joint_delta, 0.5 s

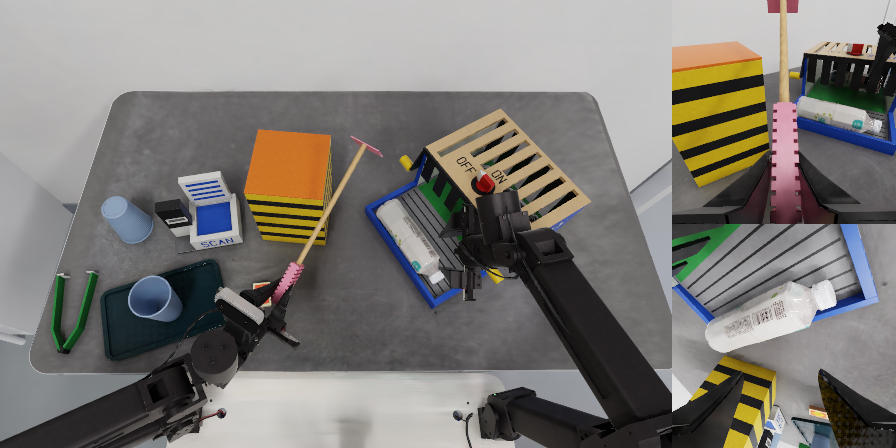R joints 14 75 62 -51 -14 104, 296 -193 162, 32 35 -88, -94 4 -33, 59. L joints -59 37 16 8 -26 -4, 211 103 191, 82 -51 -25, -53 -85 -1, 18. Camera 2 8 893, 43 1 -90, 2 -100 0

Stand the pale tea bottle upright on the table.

R534607582482552754508 L500500500500500500482
